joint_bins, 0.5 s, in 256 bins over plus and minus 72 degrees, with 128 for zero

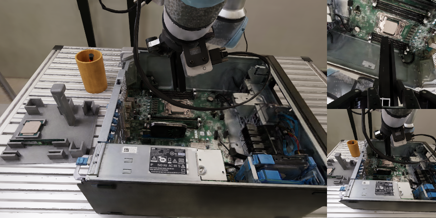R joints 66 -82 97 -62 -103 148, 336 -69 233, -70 3 -71, 15 -97 -19, 34. Camera 762 -125 470, -69 6 -72, 3 100 5

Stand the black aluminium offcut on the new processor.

131 129 137 118 130 153 0
